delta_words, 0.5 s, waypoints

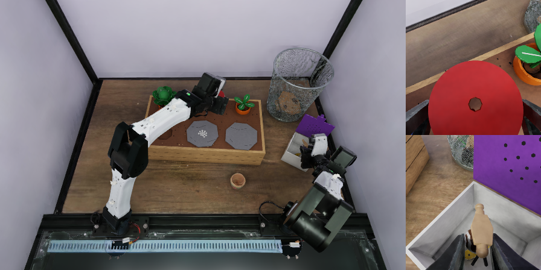R 407 841 456, -10 52 85, 99 0 12, 21. L 52 751 630, 37 69 62, 87 -3 -49, 75. Camera 938, 0 85 53, 100 0 0

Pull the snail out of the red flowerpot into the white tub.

R up 7 away 5 tipaway 2 ccw 1 close 3 L left 2 down 11 away 6 tipnear 1 ccw 1 tipleft 2 close 18
